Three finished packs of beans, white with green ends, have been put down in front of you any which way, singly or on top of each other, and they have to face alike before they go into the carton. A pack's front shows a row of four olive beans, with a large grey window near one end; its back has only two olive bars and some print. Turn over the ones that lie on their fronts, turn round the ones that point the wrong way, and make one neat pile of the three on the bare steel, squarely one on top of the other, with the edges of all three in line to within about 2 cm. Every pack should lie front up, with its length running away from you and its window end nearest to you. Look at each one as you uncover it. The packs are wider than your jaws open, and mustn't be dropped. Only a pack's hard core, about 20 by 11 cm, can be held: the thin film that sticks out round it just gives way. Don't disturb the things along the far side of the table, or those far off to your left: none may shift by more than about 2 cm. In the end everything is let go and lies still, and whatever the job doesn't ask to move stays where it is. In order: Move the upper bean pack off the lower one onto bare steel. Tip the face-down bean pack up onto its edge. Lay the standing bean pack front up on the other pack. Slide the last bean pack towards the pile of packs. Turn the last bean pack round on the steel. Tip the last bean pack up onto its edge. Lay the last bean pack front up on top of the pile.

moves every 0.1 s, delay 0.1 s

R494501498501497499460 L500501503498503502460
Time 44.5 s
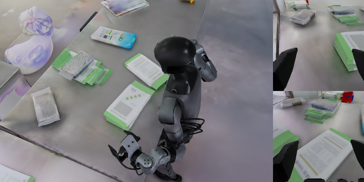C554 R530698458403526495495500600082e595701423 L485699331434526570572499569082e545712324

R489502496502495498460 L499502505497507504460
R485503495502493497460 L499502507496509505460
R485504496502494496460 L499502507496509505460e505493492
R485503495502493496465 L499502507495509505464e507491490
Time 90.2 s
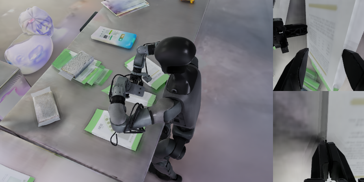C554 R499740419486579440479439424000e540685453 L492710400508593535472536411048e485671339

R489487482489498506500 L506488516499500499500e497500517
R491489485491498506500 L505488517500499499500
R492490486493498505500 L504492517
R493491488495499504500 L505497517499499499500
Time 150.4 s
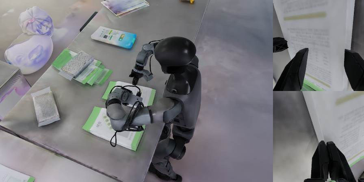C554 R499737424478587457460451422000e547683456 L491726398519589542465546418049e485671340

R496488465484489506500 L510462523507502497500
R494487465483489507500 L511461522506502498500
R493486466484490507500 L513465522507502497500e499493505
R493486467484492508500 L515467522506502497500e499494507
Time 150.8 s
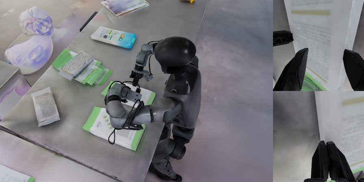C554 R499737423479585451465447423000e546684456 L489720398514592537463539416049e485667341

R492486468483493508500e495512494 L515467523504502497500
R491486469483494509500 L515466523501502498500
R491485471484494508500 L515472521502502497500
R492488475486495508500 L515476521503501497500
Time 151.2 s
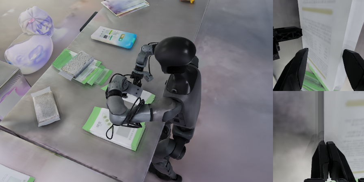C554 R499738422479581446469442425000e546687455 L490712401511594531462533414049e485664344

R493492479486497507500 L513479521502501498500
R493494482488497507500 L512480522501501498500
R494494483491497505500 L512485522
R495494484494497504500 L511491521502499498500
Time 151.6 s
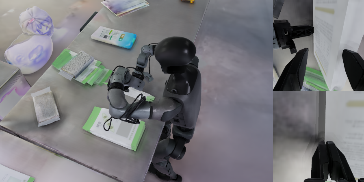C554 R499740421477578442471437428000e546688454 L492707406510595529461531413049e485662349

R495493484494497504500 L509494516502499498500
R495492483494497504500 L510497516502499497500
R496492484494497503500 L511499517502500497500
R496492483494497503500 L510500516502500497500
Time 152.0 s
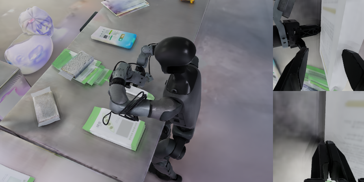C554 R499740422477579443471438427000e546688454 L494705411509595529460530413048e485661353

R496492483494497503500 L510503515501499496500
R496492483494497503500 L509506512499499497500
R496492483494497503500 L506506508498499498500
R499493489495497503500 L503502503498499498500
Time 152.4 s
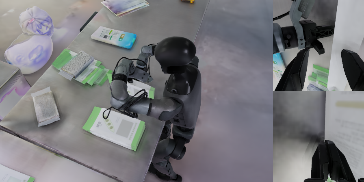C554 R498739420476577440472436429000e546688454 L497705417511594534460535415046e485661357

R502495497497498501500 L501497501e500504503
R503495500 L501494503
R507488509 L495483490
R509479517 L489473476501500499500
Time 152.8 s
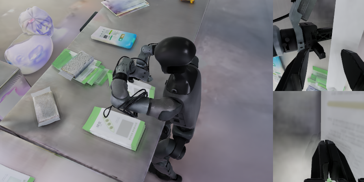C554 R498736420475574438474433431000e546687455 L497704416511595530461532414046e485661357

R508484514 L491476480
R506493504 L501486492
R504501500 L504493501
R503502502 L501494502
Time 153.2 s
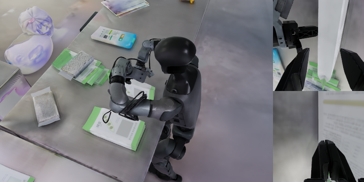C554 R499732423475573437475432431000e548684456 L494699410512594531461533414046e485659352

R503503503 L501494502
R503503503 L501494502
R502503503 L500495501
R502503502 L500497501
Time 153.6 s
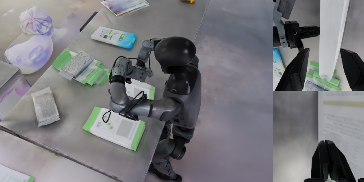C554 R500732423476574437475433431000e548684456 L495698411512594531461534414046e485659352

R502503502
R501502502
hold
hold
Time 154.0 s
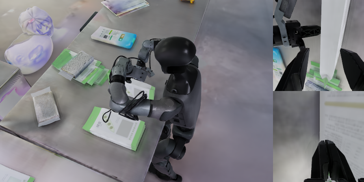C554 R500732423476574438474433430000e548684456 L494698411512594532461534414046e485659352

hold
hold
R500496500502500500540 L497500494501497499536
R500492500502500500540 L495500489501495498536
R499487497501500500540 L496501485502495497522
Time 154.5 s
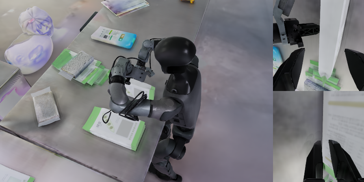C554 R501732425477577440473436428031e548683457 L492697409511594533465535413078e485659349

R499486496500500500540 L498503485501495496500
R500486496500500499537 L498503485501495496500
R500486496500500499521 L498502485501495496500
R499488493499499500507 L500503490501497497500
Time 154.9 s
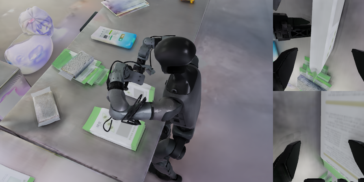C554 R501728425477579443472438426080e549680457 L491697403511593536472538412081e486659343

R499489494 L500503490501497497500
R499488495499499500500 L498503488501496496500
R499486496 L497502485501495496500
R500486495500499499500 L498502485502495496500
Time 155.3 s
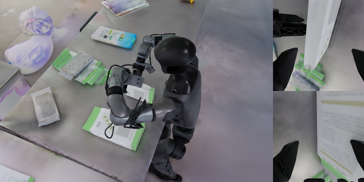C554 R500725425478580444472440425081e548678458 L489697399511592538479540411081e487659337

R500486495 L498503485502495496500
R499486495500500499500 L498503485501495495500
R499490495 L501503490501498496500
R499490495 L500503489501498496500e503507489
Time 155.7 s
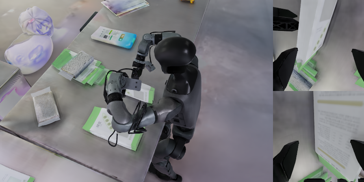C554 R500721425479581446472442424081e548675458 L487697394512590541487543410081e489660331

R500489496499500500500 L499503487501496496500
R500486496500499500500 L497502485501495497500
R500486496500499499500 L498501486501495497500
R500486496500500499500 L498503485501496496500
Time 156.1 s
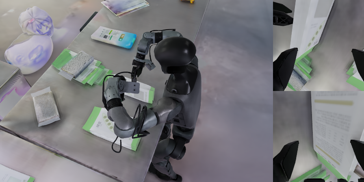C554 R500717425479582447472443423081e548673459 L485697389511589544495544411081e492661326

R500487497500500499500 L498502485502495495500
R500491497 L500503490501497496500
R500491497500500499500 L499503490501497496500
R500490498 L499503488501496496500
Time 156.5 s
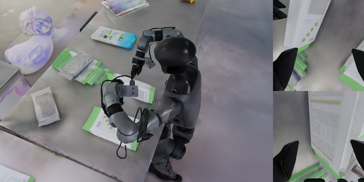C554 R500714425480584449471445422081e548670459 L484697385512588546500546411081e494661322

R499488497500500499500 L496503485501494495500
R500489496500500499500 L497504485501494495500
R500488497501500499500 L497504484501495495500
R500488497 L497504484501495495500
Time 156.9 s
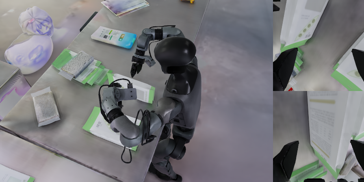C554 R500711425481585451471448420081e547668459 L482697379511587549509548413081e497661319

R500492497 L499504490501497496500
R500494496500500499500 L499504490501496496500
R499494496 L498504488501495495500
R499493495500500499500 L496504484501493494500
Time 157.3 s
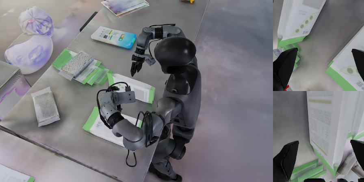C554 R500708425481586453471449419081e547666459 L481697375511585551515549414081e500661316

R499493496500500499500 L496504484502493494500
R499493496501500499500 L497504484502493495500
R499494496 L498503487501495495500
R499495495500500499500 L498503487501495495500
